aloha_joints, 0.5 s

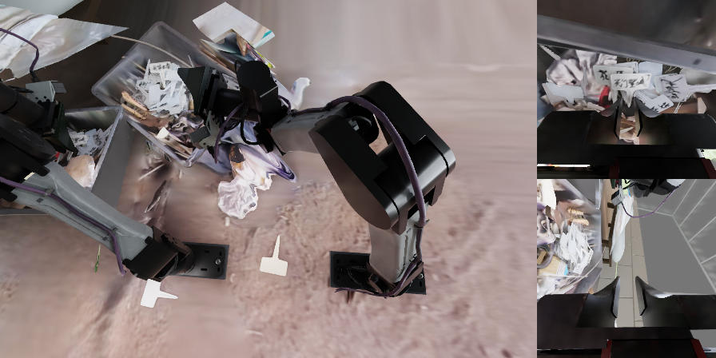R joints 42 122 67 56 -38 -99, 376 214 182, 17 99 2, -17 1 98, 30. L joints 50 135 123 -78 0 40, 260 571 63, -1 0 -100, 17 -99 0, 22. Camera 40 -7 573, 29 7 -95, 6 -100 -5
[0.871, 2.354, 2.143, -1.367, 0.000, 0.695, 0.25, 0.736, 2.123, 1.162, 0.980, -0.670, -1.732, 0.35]

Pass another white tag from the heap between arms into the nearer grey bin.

[0.867, 2.184, 2.114, -1.367, 0.118, 0.702, 0.25, 0.736, 2.123, 1.162, 0.980, -0.670, -1.732, 0.35]
